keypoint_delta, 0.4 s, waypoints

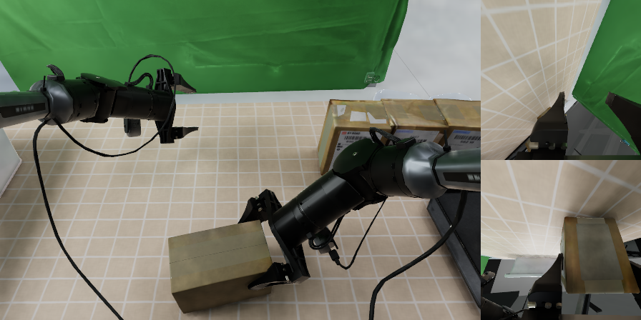R 5 450 201, -69 70 -19, 26 -1 -96, 85. L -118 410 513, 53 60 60, -3 -69 72, 75. Camera 519, -2 75 67, 100 2 0

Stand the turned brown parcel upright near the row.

R498504499508501481496504526 L500500500501503496500496502
